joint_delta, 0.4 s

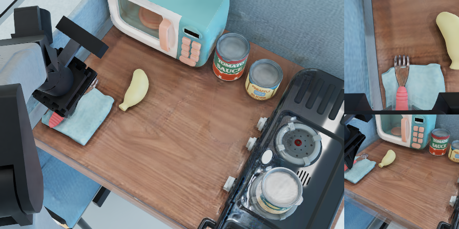R joints 39 98 56 -32 11 43, 248 198 26, 33 2 -94, -9 -99 -5, 32. Camera 39 -173 823, 35 21 -91, 51 -86 0

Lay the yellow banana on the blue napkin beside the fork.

R483426538439500439499
